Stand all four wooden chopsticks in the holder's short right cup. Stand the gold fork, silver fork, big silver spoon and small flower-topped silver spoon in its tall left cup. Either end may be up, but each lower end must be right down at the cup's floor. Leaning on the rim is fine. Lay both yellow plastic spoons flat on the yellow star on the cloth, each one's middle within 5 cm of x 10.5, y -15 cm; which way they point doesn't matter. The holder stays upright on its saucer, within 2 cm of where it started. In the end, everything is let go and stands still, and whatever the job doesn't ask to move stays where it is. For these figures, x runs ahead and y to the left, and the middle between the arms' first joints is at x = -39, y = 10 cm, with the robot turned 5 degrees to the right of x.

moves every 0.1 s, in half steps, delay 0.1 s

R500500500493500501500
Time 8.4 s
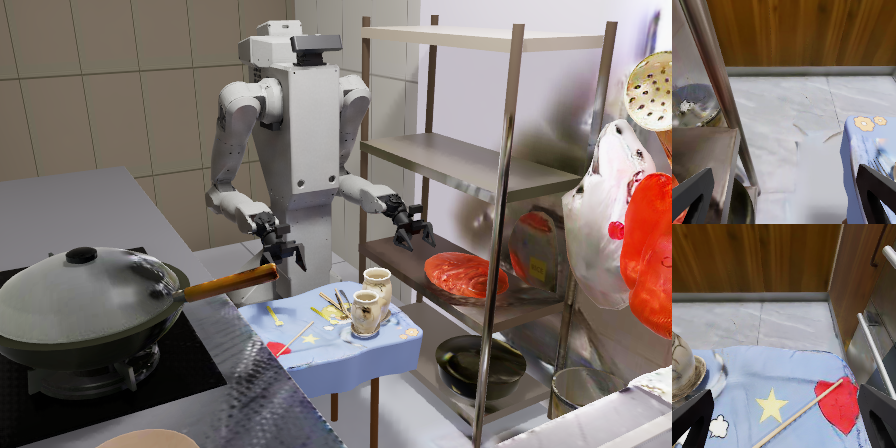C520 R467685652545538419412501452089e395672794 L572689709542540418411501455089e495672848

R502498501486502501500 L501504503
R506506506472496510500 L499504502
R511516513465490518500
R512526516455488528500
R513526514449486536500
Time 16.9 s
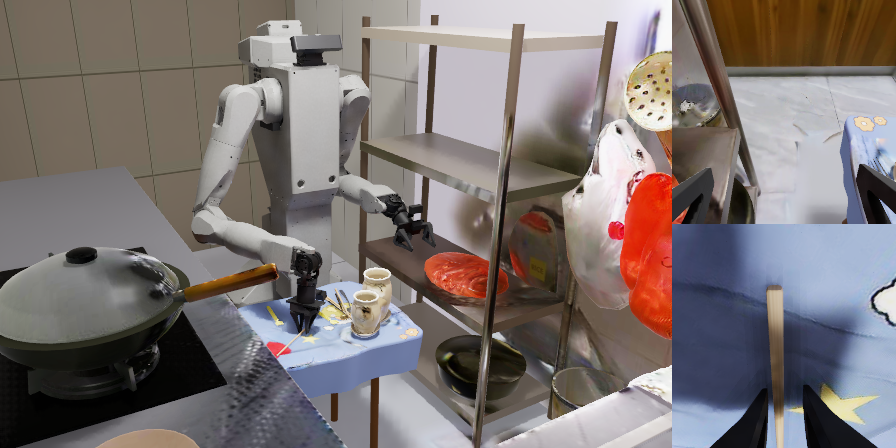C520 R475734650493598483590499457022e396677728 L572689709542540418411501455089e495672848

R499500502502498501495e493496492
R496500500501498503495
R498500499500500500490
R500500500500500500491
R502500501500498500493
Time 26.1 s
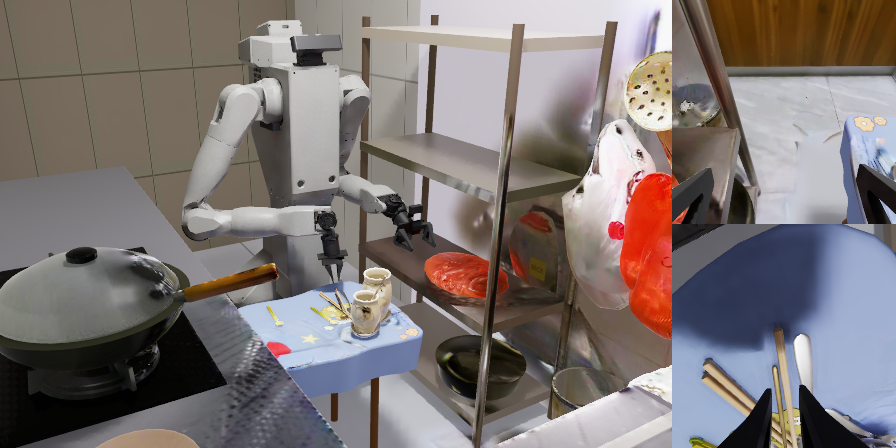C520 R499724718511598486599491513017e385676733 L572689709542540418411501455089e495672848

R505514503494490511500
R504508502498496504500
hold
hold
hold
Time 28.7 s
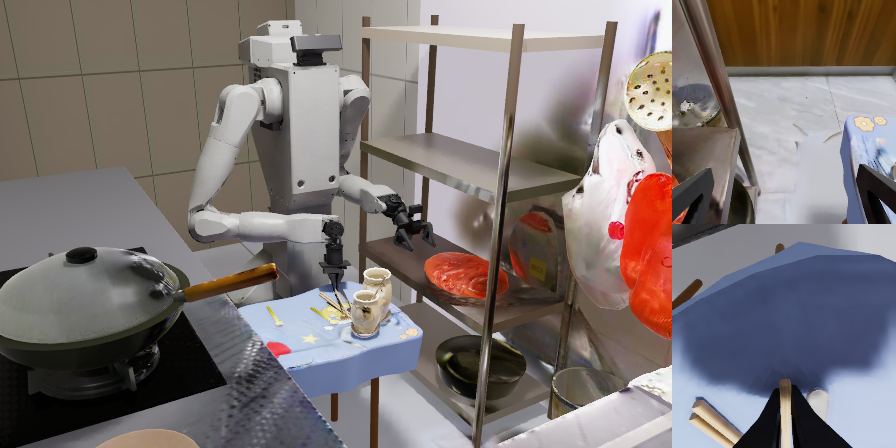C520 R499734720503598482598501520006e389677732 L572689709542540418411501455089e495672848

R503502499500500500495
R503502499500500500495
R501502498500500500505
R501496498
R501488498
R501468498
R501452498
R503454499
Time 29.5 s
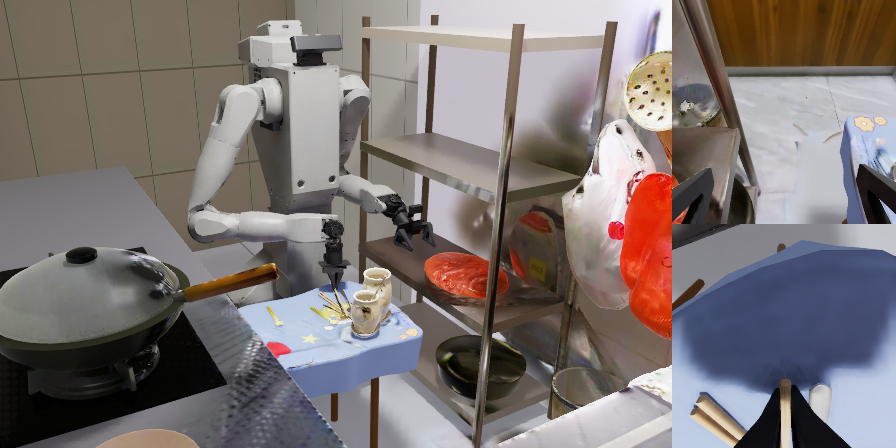C520 R499732720502598483598501520006e389677731 L572689709542540418411501455089e495672848

R503466499
R497482501
R497492501
R497496501
R497496501
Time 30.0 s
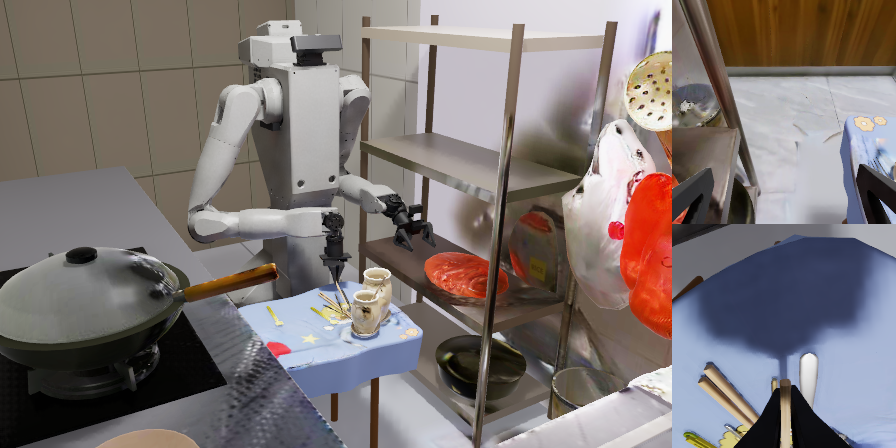C520 R500727720504598483598500520006e389676731 L572689709542540418411501455089e495672848

R497494501
R497494501
hold
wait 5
R501488498
R501476498501498498500
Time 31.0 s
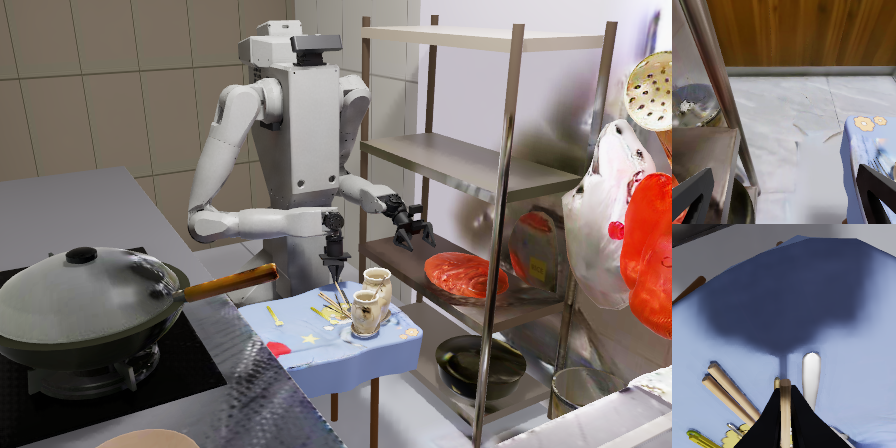C520 R499726720503598483598501520006e389676731 L572689709542540418411501455089e495672848

R507452490510506490500
R511434483519512485500
R515424472527520480500
R518422475530524478500e490488468
R521422470531528476500e491486461
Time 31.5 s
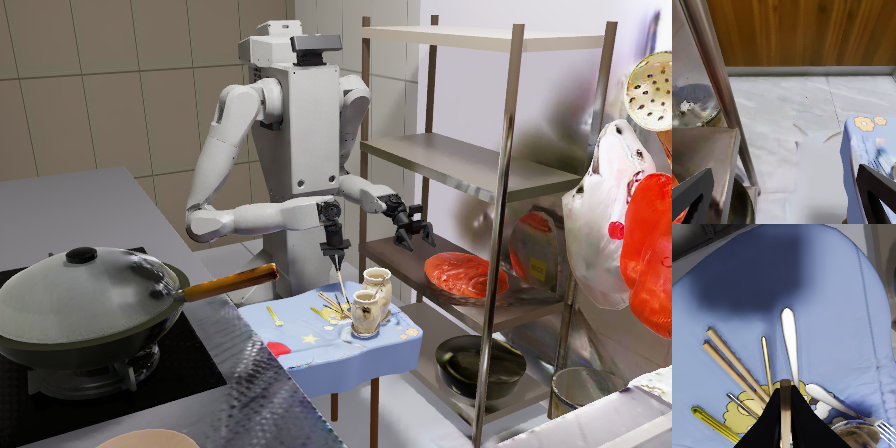C520 R502711716513599498599487509006e389676728 L572689709542540418411501455089e495672848

R521424461530528478500
R523422449531532476500
R527424458532532474500e497492476
R532422462532534474500e500492475
R529420459531534476500
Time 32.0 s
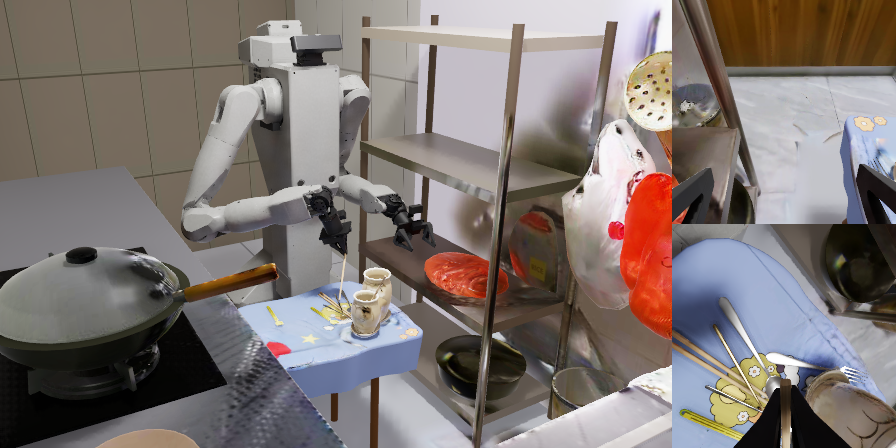C520 R508691706538590520591467474006e388674723 L572689709542540418411501455089e495672848

R536412442529538475500
R542410455533538472500e527508501
R548412465534536471500e533510502
R544414451529538475500
R545414433529542475500
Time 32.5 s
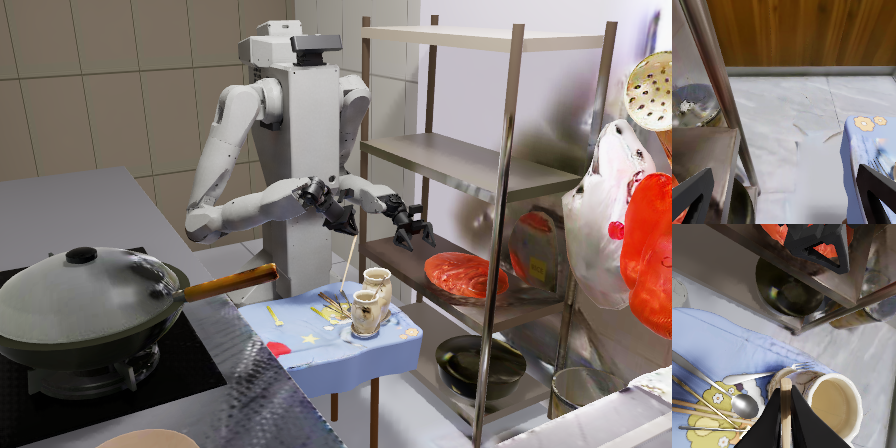C520 R517668693565572525567462437006e394675722 L572689709542540418411501455089e495672848

R551414443532540474500
R546424440532540474500
R542430430534542475500
R535446419535544478500
R531458417535542478500e581510530
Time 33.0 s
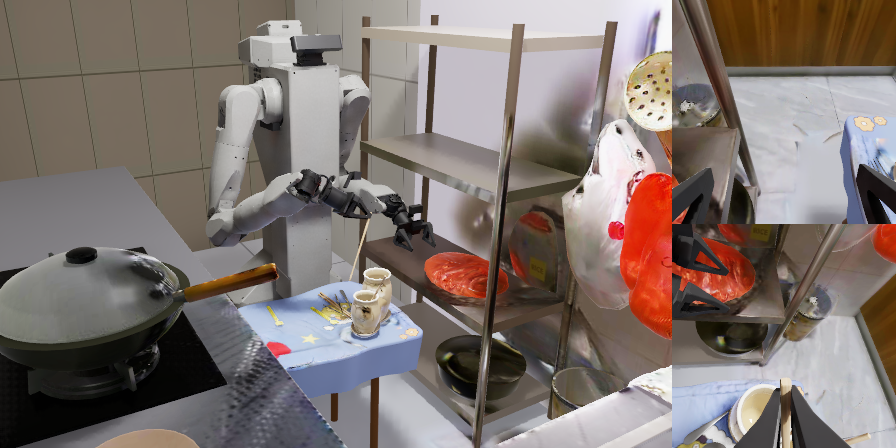C520 R526648674586550512529472408006e411679728 L572689709542540418411501455089e495672848

R521476414534542480500e577508534
R513492412532540483500
R506512417531540485500
R501524426530540487500
R500552450521532491500
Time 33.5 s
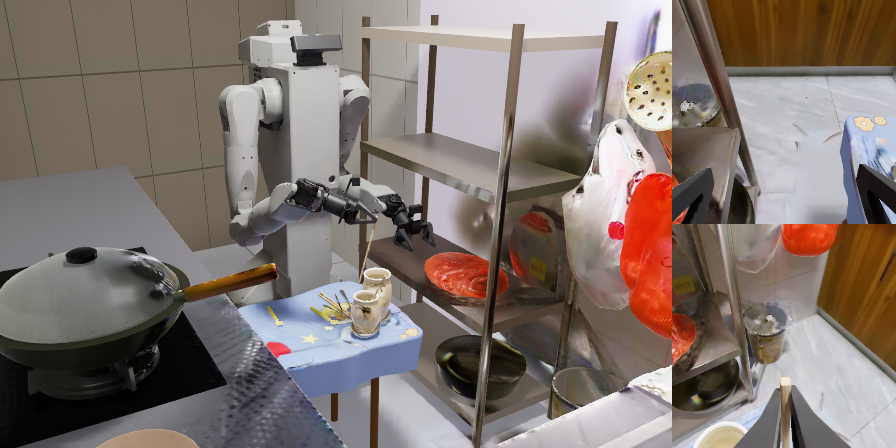C520 R528644650593535488488496401006e428681736 L572689709542540418411501455089e495672848

R503578474514520494500
R498604499510508498500
R494612511507502499500e459508539
R490610510e442508528
R484610509
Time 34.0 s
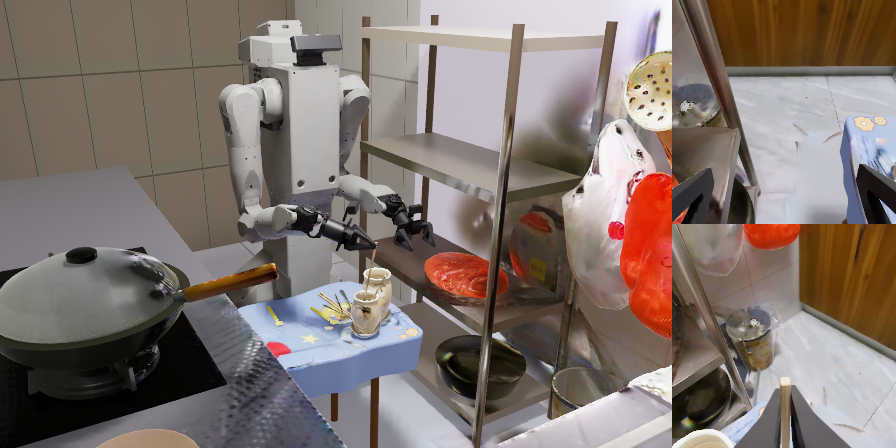C520 R528663645592531479475506403006e432682748 L572689709542540418411501455089e495672848

R489580508
R497550510
R502522505e480502499
R504506502e483500493
R501504503
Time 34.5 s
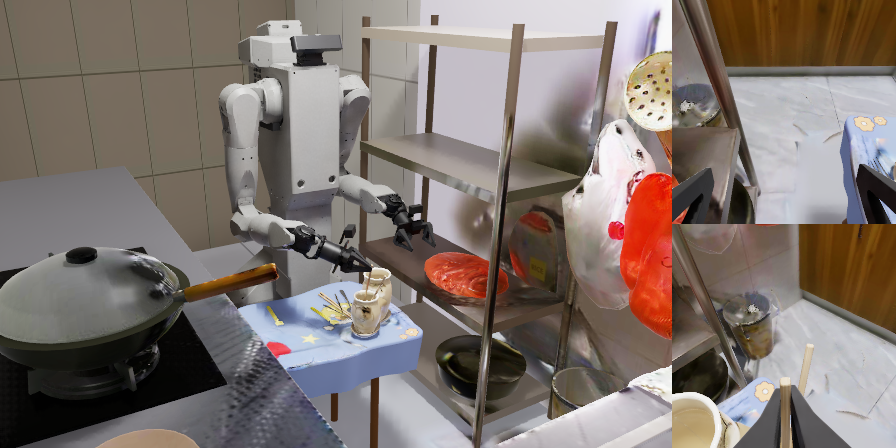C520 R526679646592533479475507403006e426683751 L572689709542540418411501455089e495672848

hold
hold
hold
R502500501500500500517
R502500501500500500517
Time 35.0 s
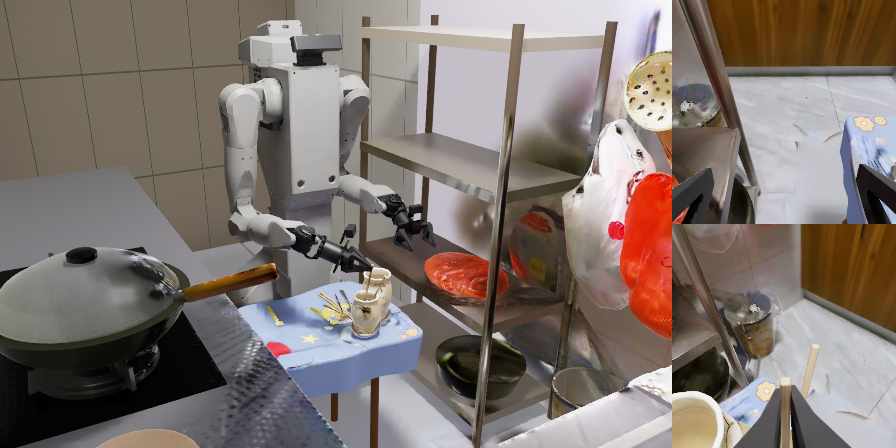C520 R526679646592533479476507403009e424683751 L572689709542540418411501455089e495672848

R500500500500500500511
hold
hold
hold
R493498505499500497500
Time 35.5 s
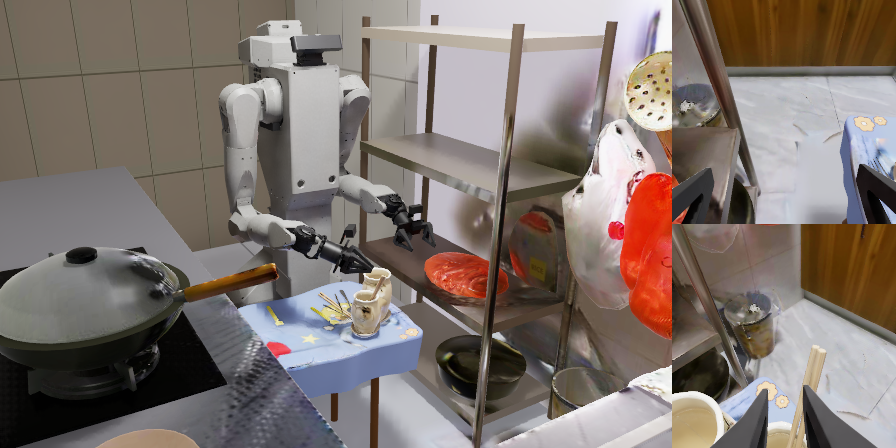C520 R526679646592533479476507403021e424683751 L572689709542540418411501455089e495672848

R486494509497500494500
R474500518485492490500
R466514529476482489500e432500509
R454534543460474494500e404498505
R447550549446472498500
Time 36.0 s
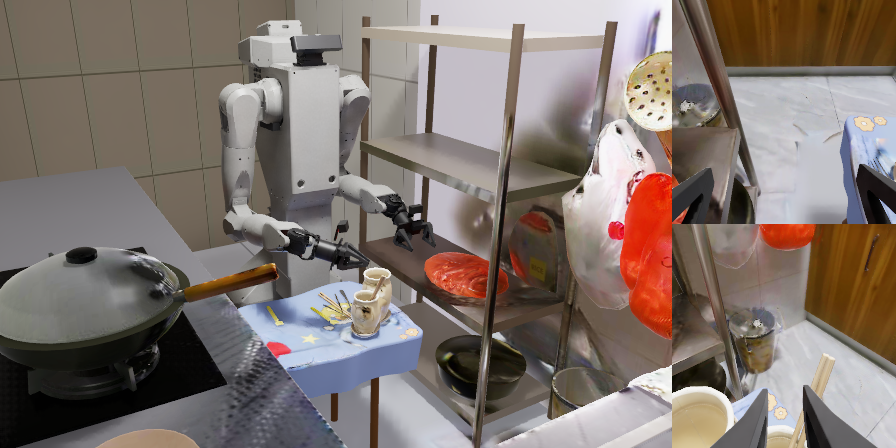C520 R523676650596521483484493401021e417683753 L572689709542540418411501455089e495672848

R450560555444474502500
R459564560444476506500
R465558556441478509495
R468556551440480511495
R470556547440484515500
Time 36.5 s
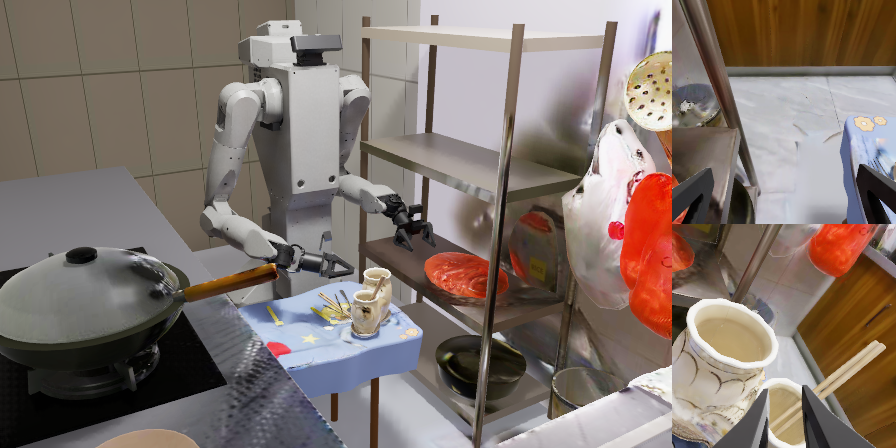C520 R513688663598518494506443418019e397681755 L572689709542540418411501455089e495672848

R470554547440486518500
R474554552441486521500
R478548549442488523500
R478546545443490526500e446480521
R478544545444490529500e442478514
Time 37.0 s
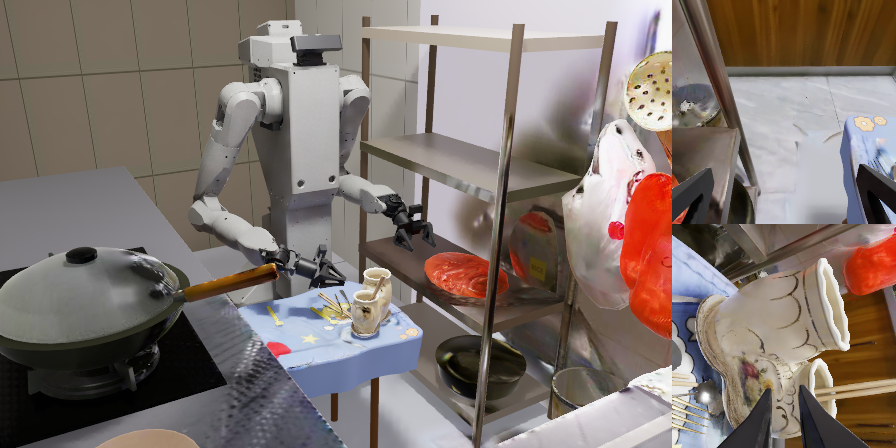C520 R507702673594533490527411463017e386678761 L572689709542540418411501455089e495672848

R473546538445492534500
R473542533448494538500
R478536533450492542500
R480532533452490542500
R477530522457488547500
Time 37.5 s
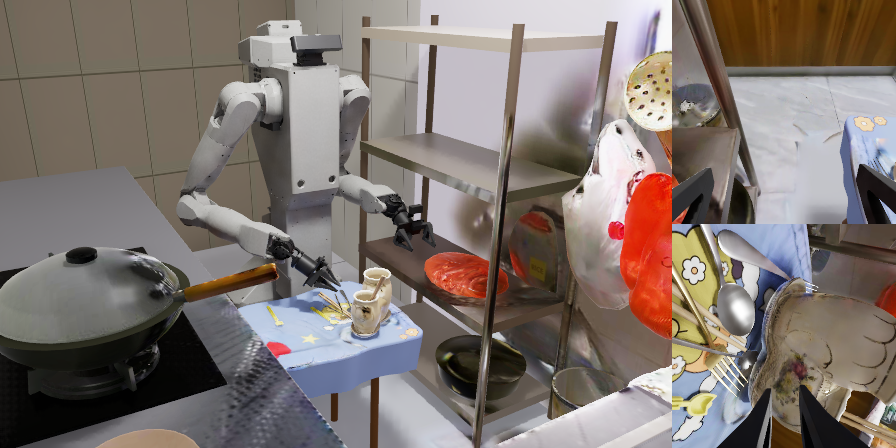C520 R502713682580555476558419509017e374673763 L572689709542540418411501455089e495672848

R474528518459488551500
R478524515464486554500
R484518509469484554500e499502452
R488516505473480554500e511508445
R487516500476478557500
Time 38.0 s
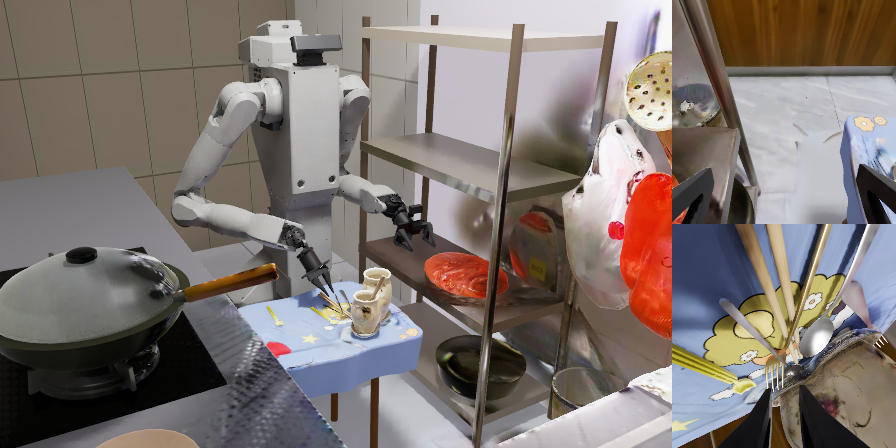C520 R496722688550578463585464539017e371672757 L572689709542540418411501455089e495672848

R491516495481480549500
R500514496487482536500
R500516500497490523500e515504451
R499514497501496514500e507500454
R499506493501498507500
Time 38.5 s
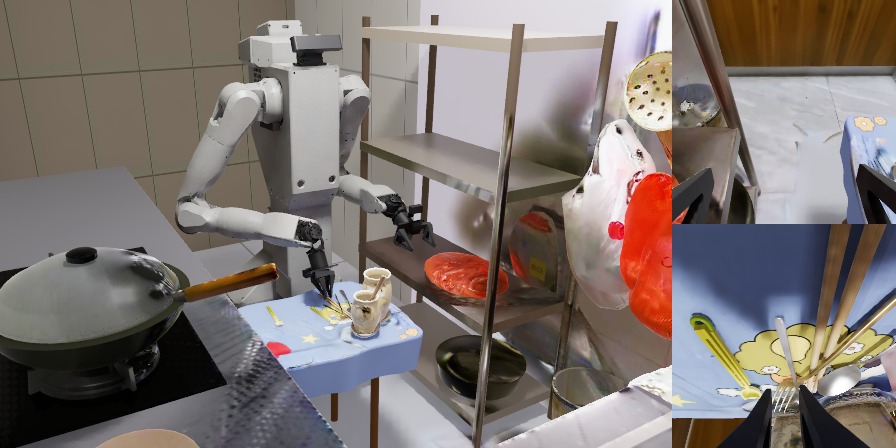C520 R494725690528588460584498554017e377674747 L572689709542540418411501455089e495672848

R493500483
hold
hold
hold
R502508505
R502516508
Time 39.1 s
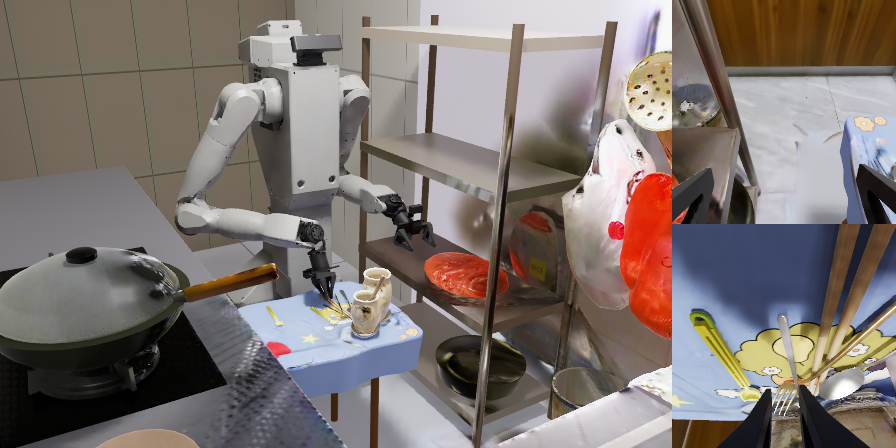C520 R494726688526588460584500554017e377674743 L572689709542540418411501455089e495672848

R502530505e495496479
R502544508e495494475
R501536498
R494522486
R494516490
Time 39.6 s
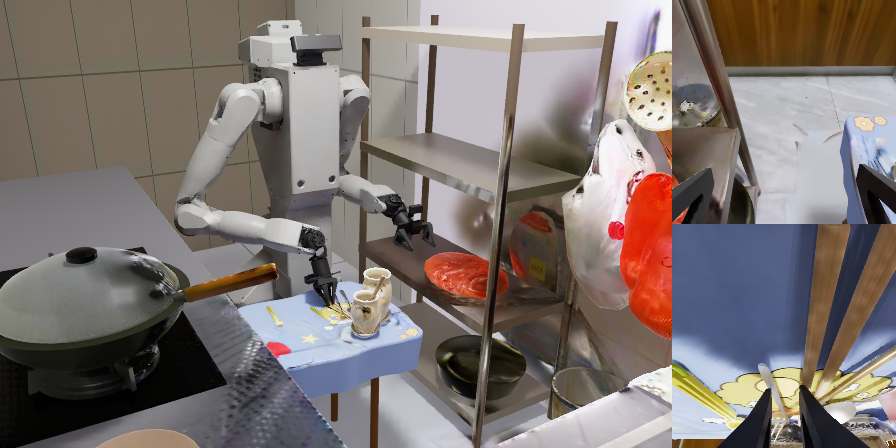C520 R495733690526588460584499554017e377674741 L572689709542540418411501455089e495672848

R497506496
R499502497498500499495
R498504499500500500495
R496504500499500502492
R496504500499500502494
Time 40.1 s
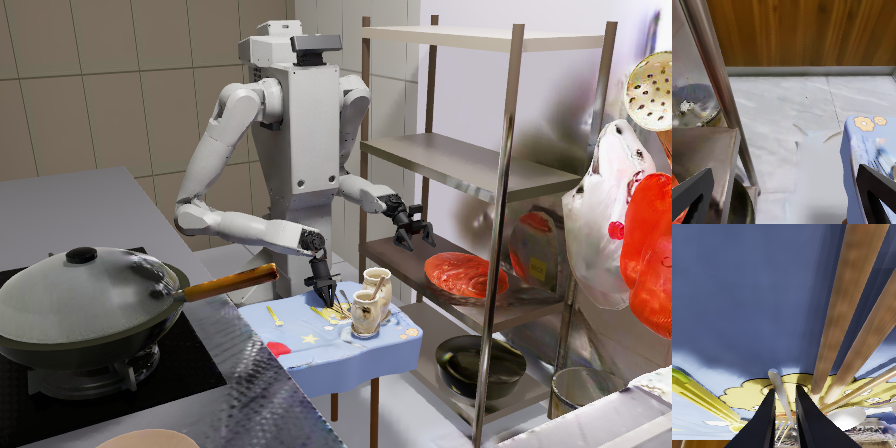C520 R495734689526588460584499554010e377674741 L572689709542540418411501455089e495672848

R496504500499500502495
R496502498499500502495
R496502498499500502495
R496502498500500500495
R496502498500500500505
R495496504
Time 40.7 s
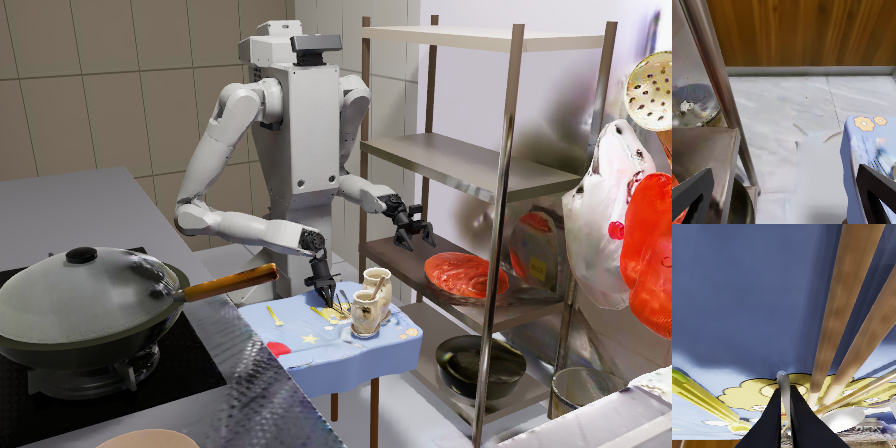C520 R495733689527588460584499554006e377674741 L572689709542540418411501455089e495672848

R496490512
R500470513
R506452514e493494487
R512454511e493494480
R513460498
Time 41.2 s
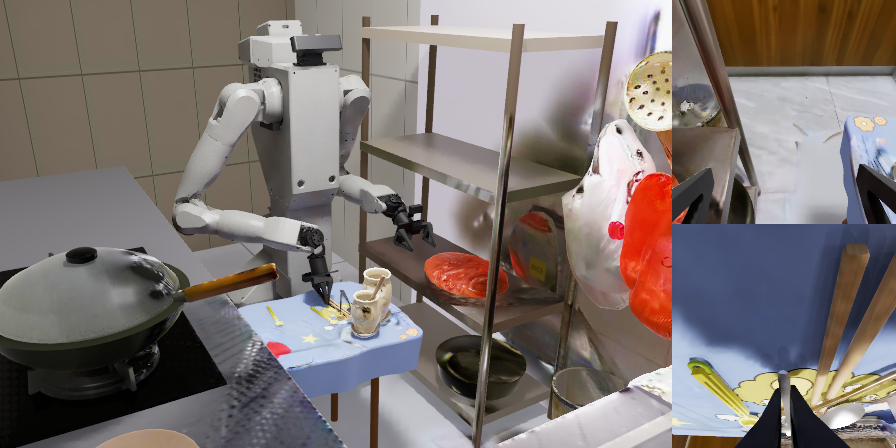C520 R493730692524589460584502554006e375673741 L572689709542540418411501455089e495672848

R509474496
R510486503
R509492505
R509494505
R509494505
R507494504
R505496503
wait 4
R501488498
R501476498
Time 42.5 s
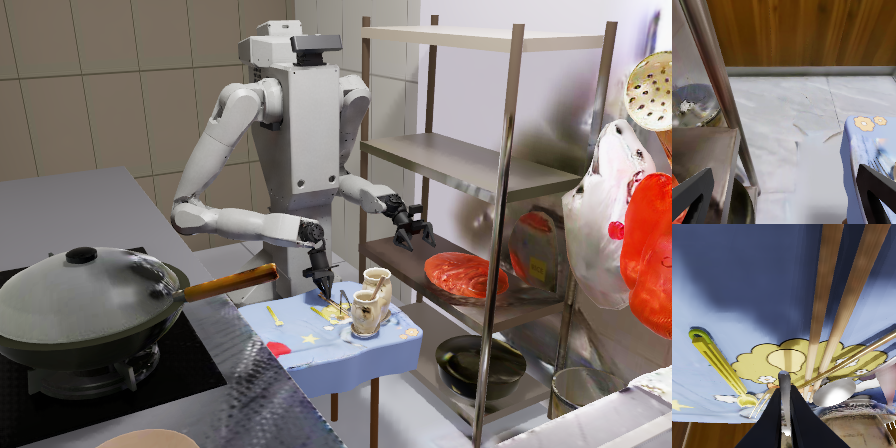C520 R494726691525588460584501554005e375673739 L572689709542540418411501455089e495672848

R503448499509512496500
R505428503519524494500
R516410509527534487500e540520524
R528406520535540482500e555524525
R528404511536542476500
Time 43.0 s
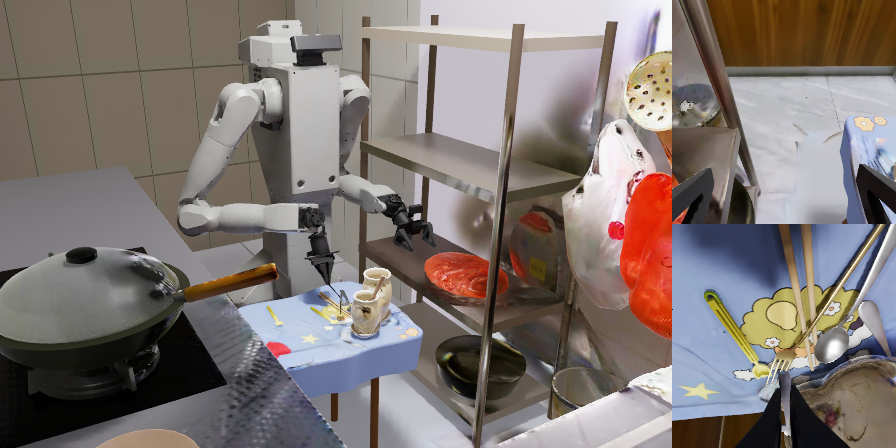C520 R494711692522593470593489536005e381676744 L572689709542540418411501455089e495672848

R528402495531546471500
R537406506533542468500
R538412514532540465500
R547410509532538461500e557512521
R549408506533536459500e552510510
